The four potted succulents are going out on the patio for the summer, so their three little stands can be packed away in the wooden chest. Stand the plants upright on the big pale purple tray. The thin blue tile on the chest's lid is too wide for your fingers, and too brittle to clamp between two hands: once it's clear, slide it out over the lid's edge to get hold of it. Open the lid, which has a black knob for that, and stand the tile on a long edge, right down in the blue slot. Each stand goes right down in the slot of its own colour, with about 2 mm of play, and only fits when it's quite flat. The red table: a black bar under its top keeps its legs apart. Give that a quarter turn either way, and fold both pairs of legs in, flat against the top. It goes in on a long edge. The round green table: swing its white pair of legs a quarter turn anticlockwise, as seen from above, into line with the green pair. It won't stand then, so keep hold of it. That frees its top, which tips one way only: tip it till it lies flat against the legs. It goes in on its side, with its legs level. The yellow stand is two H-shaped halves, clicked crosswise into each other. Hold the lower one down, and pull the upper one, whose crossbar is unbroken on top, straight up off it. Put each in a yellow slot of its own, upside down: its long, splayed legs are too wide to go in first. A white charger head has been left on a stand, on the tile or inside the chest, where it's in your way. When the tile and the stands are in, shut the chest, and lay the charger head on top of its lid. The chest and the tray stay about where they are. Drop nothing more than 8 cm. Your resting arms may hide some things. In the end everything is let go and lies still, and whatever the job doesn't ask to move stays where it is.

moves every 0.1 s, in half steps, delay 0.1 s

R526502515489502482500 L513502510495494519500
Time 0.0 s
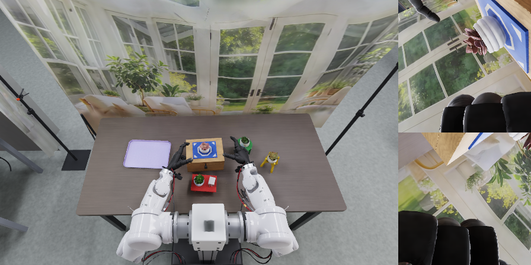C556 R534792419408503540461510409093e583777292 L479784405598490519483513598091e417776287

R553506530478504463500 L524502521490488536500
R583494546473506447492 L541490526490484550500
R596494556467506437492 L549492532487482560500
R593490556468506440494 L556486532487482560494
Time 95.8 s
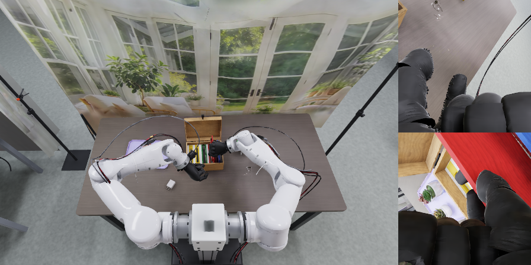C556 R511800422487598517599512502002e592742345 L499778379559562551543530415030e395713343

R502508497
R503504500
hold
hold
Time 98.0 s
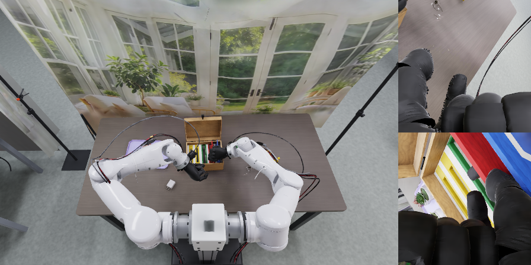C556 R511809421485597521599515503013e592746343 L499778379559562551543530415030e395713343

R526434505515490481500
R550444510526480462500
R570468508532474449500
R578482507536470442500
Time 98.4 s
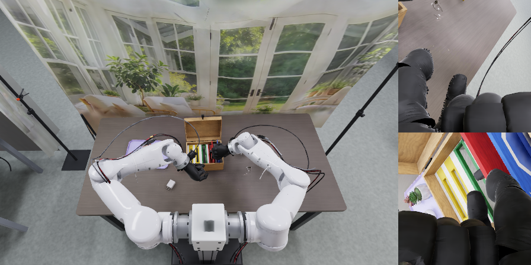C556 R518801421501595531599495512013e597739344 L499778379559562551543530415030e395713343

R582490505536468440506
R580492503536468440506
R579492502536470440500
R578496499536470440500
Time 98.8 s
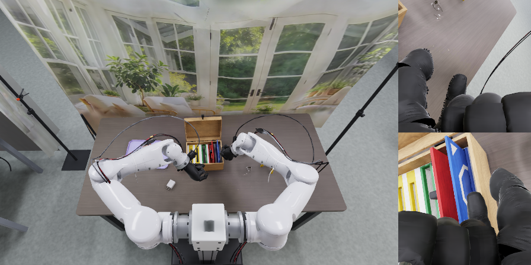C556 R535800423530576558582449525017e602729344 L499778379559562551543530415030e395713343

R580500501536470440500
R581504499535470441500
R581522499533470440500
R581538499533470440500e491446518
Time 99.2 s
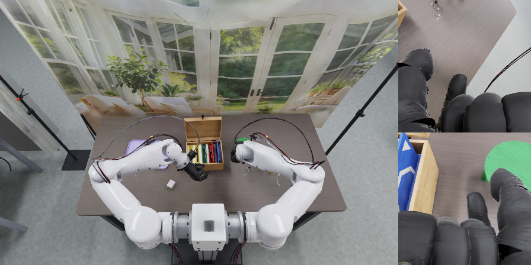C556 R552801424540540582546413520018e606722342 L499778379559562551543530415030e395713343

R574562496530474445500e469454537
R570572498526476449500
R552568497519482462500
R541554496512488471500
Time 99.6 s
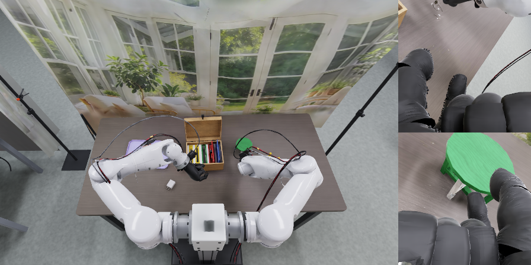C556 R566812424534507594510401504018e601717347 L499778379559562551543530415030e395713343

R518528499507494485500
R507510500502498494500
hold
R500498503
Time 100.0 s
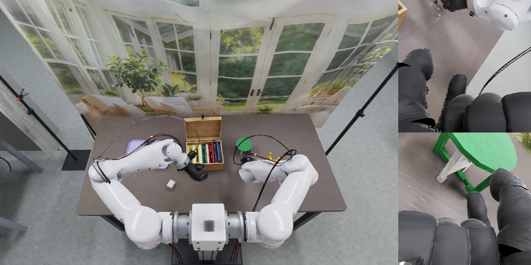C556 R569818423530501595500400501018e598719350 L499778379559562551543530415030e395713343

R500496503
R500496503
hold
R495498526
R491496551500498500500
R489496554
R490498546e458488528
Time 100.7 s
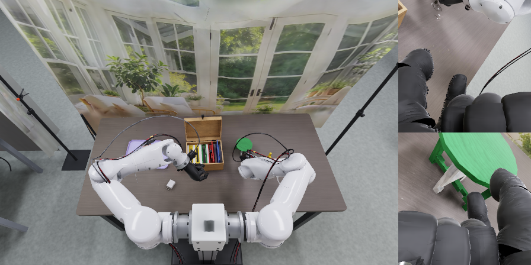C556 R568817429529500596500400500018e595719352 L499778379559562551543530415030e395713343

R495500524e469488521
R497494513
R503498502501500498481
R500500500500500500481
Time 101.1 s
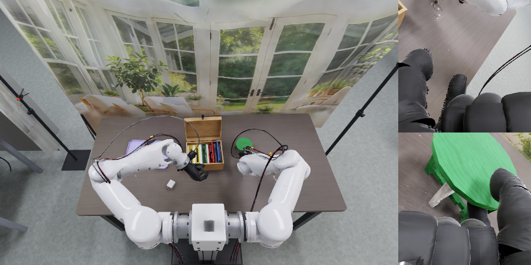C556 R567817434529500596500400500011e591718355 L499778379559562551543530415030e395713343

hold
hold
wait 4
R500478500
R500456500
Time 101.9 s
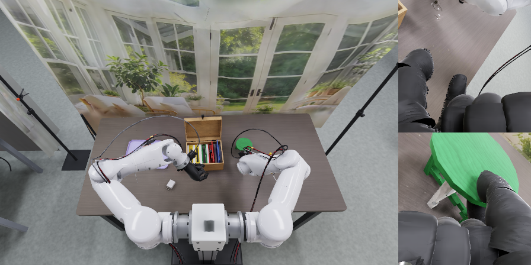C556 R567816434529500596500400500002e591717355 L499778379559562551543530415030e395713343

R502446501
R503448502e490442507
R503470502e484458508
R498482506
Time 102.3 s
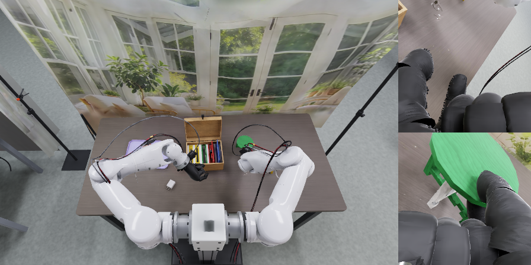C556 R568808433530501595501400501002e591710355 L499777379559562551543530415030e395713343

hold
hold
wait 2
R471468483495486514500 L486462505489490492500
R443440466487470527500 L474424508478482483500
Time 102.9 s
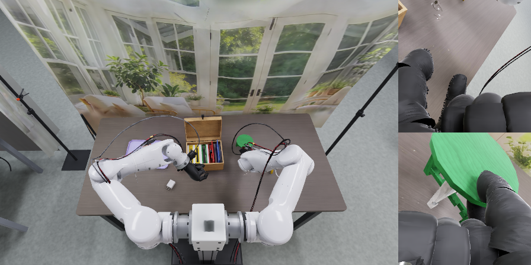C556 R566807433527502596502400502002e591706354 L499776378559562551544528415031e394712342

R430412459483464535500 L462390516474476478500
R428404455484464538500e529400452 L461376518474472475500
R424400455482462539500e516406452 L457370520472470474500
R426400456485460536500 L458372516471470473500
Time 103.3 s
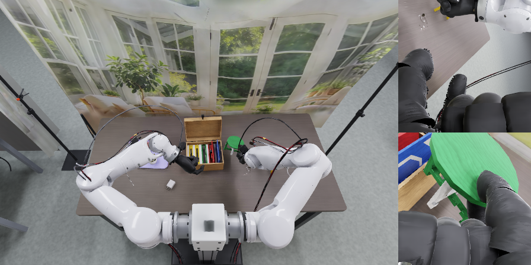C556 R550792423498519598525405518002e599691346 L492755381561563549561502421031e387710333

R426402459484462538500 L459378517473472477500
R426406456482462539500 L462386514474474478500
R423402459482462539500e507470475 L470406513482480481500
R422402461482462539500e497476488 L474428511485484486500
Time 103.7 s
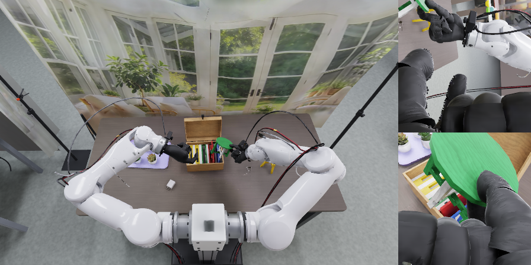C556 R533774412463527589541419541002e603682338 L484732383562562548573475437031e382707324

R424406462485462536500 L486460505493492492500
R422408461484462538500 L495486504
R425414463485462536500
R428424465486466535500
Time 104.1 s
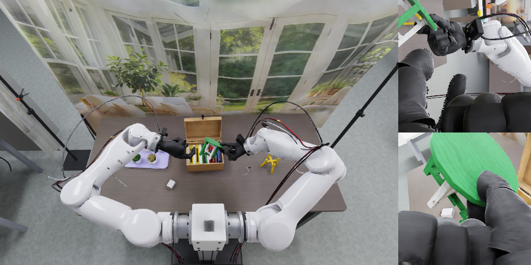C556 R517754403433523571546438564002e602680338 L482725384563562548575469442031e380706321

R437436470487470530500
R443442472488472526500e491528526
R467468487492486514500e499526514
R488488499498498506500
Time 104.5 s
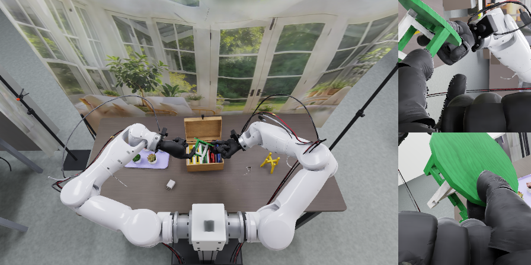C556 R505742396417514553542454578002e599683342 L482725384563561548575469442031e380706321

R502498504
hold
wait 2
L511520506
L523540513
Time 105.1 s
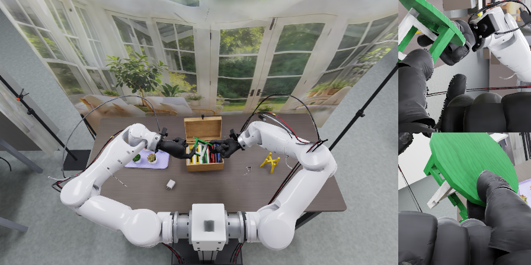C556 R504741396416513553542455578002e599684343 L482725384563561549575469442031e380707322

L526546512
L520540510
L511522506
L504510501
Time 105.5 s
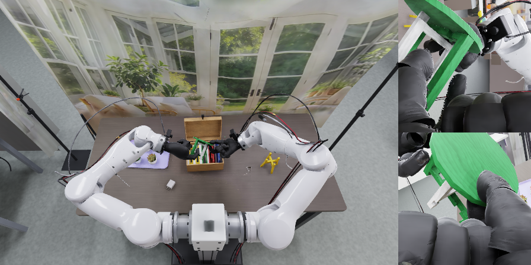C556 R504741396416513553543455578002e599684342 L486732386563561549575469442031e382708325

L500502500498498499469
L500502500498498499469
L500502500500500500493
hold
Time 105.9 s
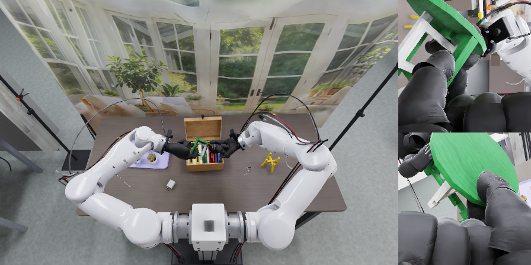C556 R504741396416513553543455578002e599684342 L487732387562561549576469442007e382708325

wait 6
R500500500500500500522
R500500500500500500522
R500500500500500500515
hold
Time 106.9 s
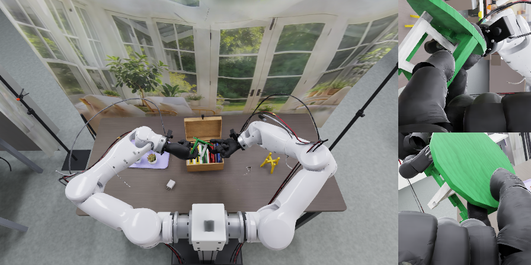C556 R505741396416513553543455578018e600684342 L487733387562561549575469442007e382708325

hold
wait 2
R525516497
R550530493
R573496480498502499510
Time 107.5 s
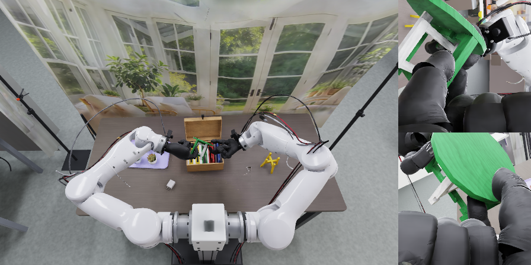C556 R507743396416513553542454578020e602685340 L487733387562561549575469442007e382708325

R581454469498504496510e570512425
R558428441499504492530
R530426417497506488526
R468454403497506485525e539496422
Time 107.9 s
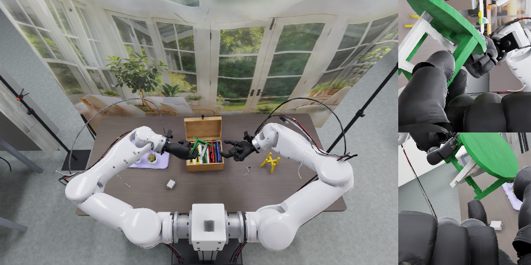C556 R521736388419519555542454578047e613686328 L487733387562561549575469442007e382708325

R422480405497506485514e520502460
R396492418497500490507
R395494440499498492500
R415500460498498493500
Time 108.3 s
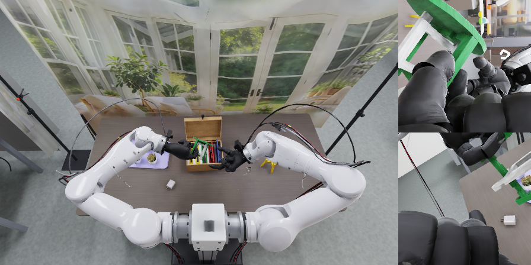C556 R506731373424528559542453577066e615683321 L487733387562561549575469442007e382708325

R436502469
R451510498
R455516516
R462520526e466502547
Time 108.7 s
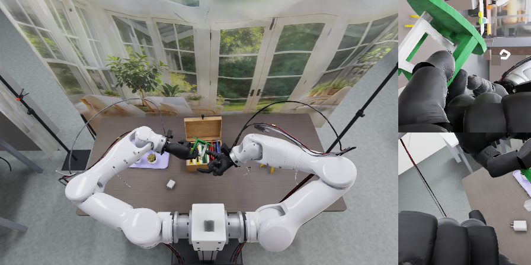C556 R494732369424530558541453578066e608677328 L487733387562561549575469442007e382708325

R463520525e469506544
R487522517
R510526507
R521530506
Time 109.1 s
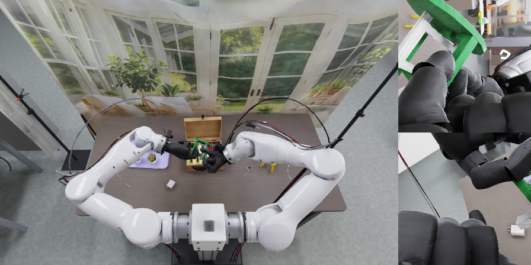C556 R489735374424530558540452578066e603678335 L487733387562561549575469442007e382708325

R520532507
R514534511
R508534516
R500532520
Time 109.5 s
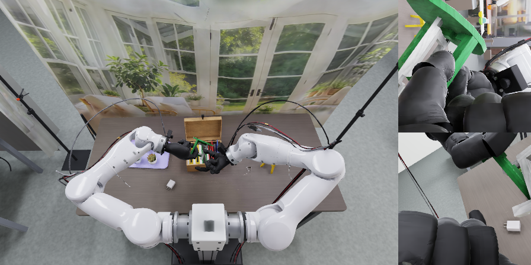C556 R492741375424530558540452578066e604681336 L487733387562561549576469442007e382708325

R491530521
R493518512
R496508502
R515496487
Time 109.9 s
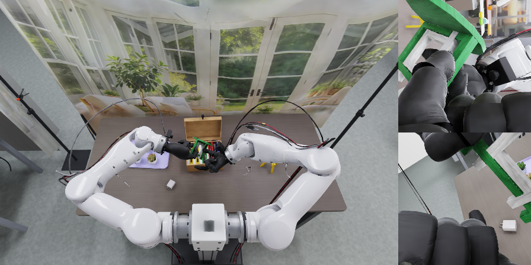C556 R491745379424530558541453578066e603683338 L486733387562561549576469443007e382708325

R533490473
R544484466e552514449
R546482462e554520443
R540482468
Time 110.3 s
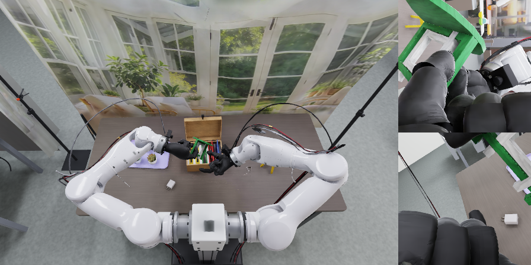C556 R498743374424531557540453578066e609684332 L486733387562561549576469443007e382708325

R533484473
R518492486
R505496494
hold
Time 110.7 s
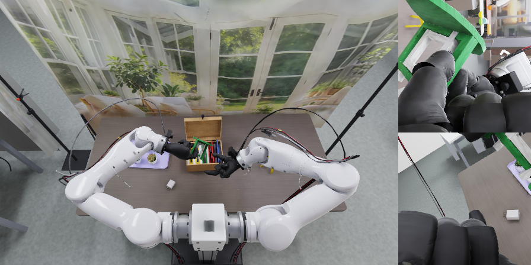C556 R503740370424530558541453578066e614686325 L486733387562561549576469442007e382708325

hold
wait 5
R502474507
R503446515
R510442543
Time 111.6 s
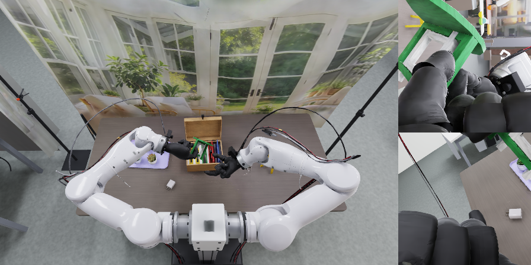C556 R504738370424531557540454579066e614685325 L486733387562561549576469442007e382708325

R515454562
R517476561
R514490551502500501500e493506520
R488508539e483508532
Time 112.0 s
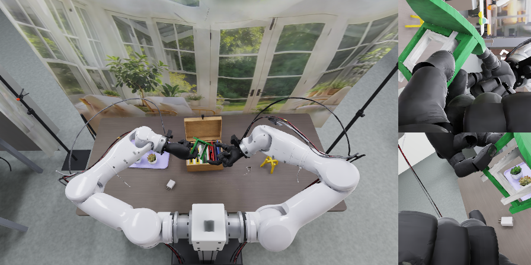C556 R506730379424530557540453578066e612682326 L486733387562561549576469442007e382708325

R463516532
R462520511
R471520498
R481516485
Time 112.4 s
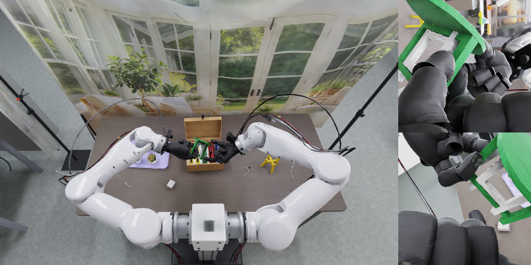C556 R501733384424530557541453578066e608683332 L486733387562561549576469442007e382708325

R487514475
R493508482
R498502493
hold
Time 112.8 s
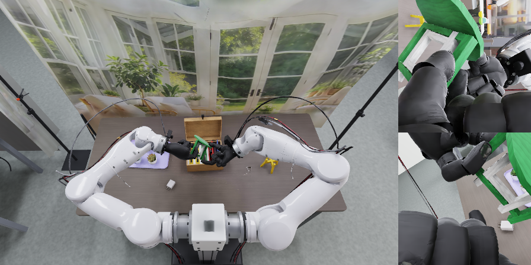C556 R499735381424530557540453579066e608683333 L487733387562561549575469442007e382708325

hold
R493508492500502500500
R488514483
R483516477
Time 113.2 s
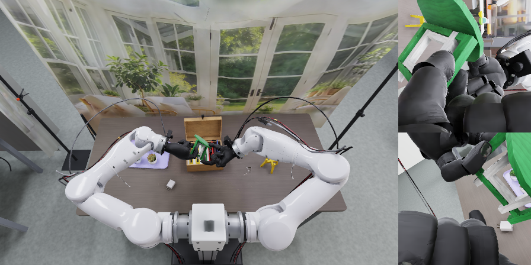C556 R498735380424530558541453578066e608683333 L487733387562561549575469442007e382708325

R480518480
R477520485
R474520488
R472518497
